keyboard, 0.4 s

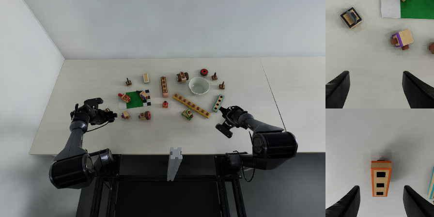R 377 857 405, 32 89 34, -72 -1 70, 51. L -296 808 384, 11 93 35, 98 -15 9, 65. Camera 934, 0 88 48, 100 0 0

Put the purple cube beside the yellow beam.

L> d19 w12 k5 q26 l20 x1
